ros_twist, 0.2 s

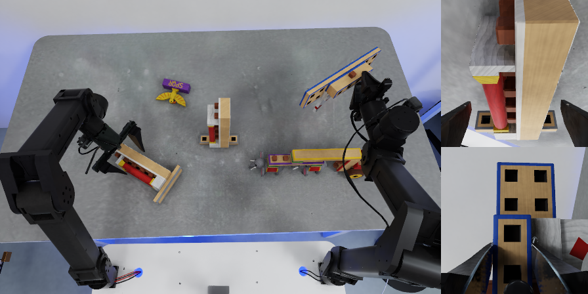R 463 -381 252, 100 7 0, 0 0 -100, 31. L 310 249 75, -26 -43 -86, 85 -52 0, 82. Camera 5 -8 847, 41 0 -91, -1 -100 0

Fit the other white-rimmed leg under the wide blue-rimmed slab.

right_twist: {linear: {x: 0.000, y: 0.000, z: 0.000}, angular: {x: 0.00, y: 0.00, z: 0.00}}
right_gripper: {position: 0.000}
left_twist: {linear: {x: -0.007, y: -0.015, z: -0.026}, angular: {x: 0.00, y: 0.00, z: 0.00}}
left_gripper: {position: 0.082}
